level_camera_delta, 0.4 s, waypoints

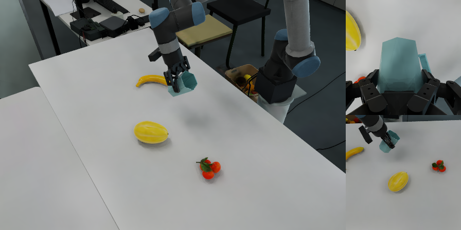R 37 773 970, 30 93 -19, 52 1 85, 74. Camera 955, 0 70 72, 100 0 0

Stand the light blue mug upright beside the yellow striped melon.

R508595452459513438460
